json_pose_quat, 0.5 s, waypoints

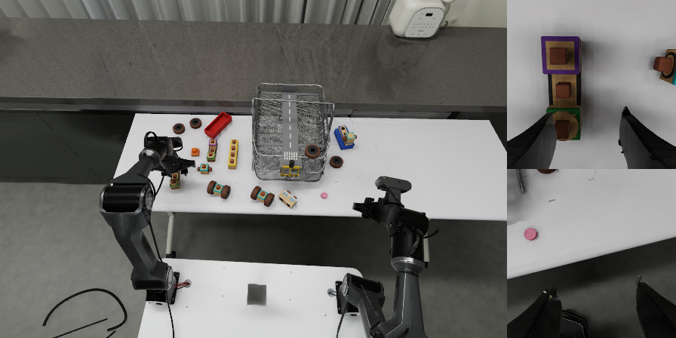R 207 -334 201, 52 -10 -85, -19 -98 0, 55. L 376 309 68, 14 1 -99, 15 -99 1, 46. Camera -130 -2 938, 52 3 -85, 5 -100 -1
{"right": {"position": [0.207, -0.334, 0.201], "rotation": [0.024, 0.957, -0.093, 0.275], "gripper": 0.055}, "left": {"position": [0.376, 0.309, 0.068], "rotation": [0.000, 0.995, 0.074, 0.070], "gripper": 0.046}}

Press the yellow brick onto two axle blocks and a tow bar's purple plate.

{"right": {"position": [0.214, -0.340, 0.202], "rotation": [0.034, 0.954, -0.093, 0.281], "gripper": 0.056}, "left": {"position": [0.401, 0.238, 0.090], "rotation": [0.000, 0.989, 0.047, 0.143]}}
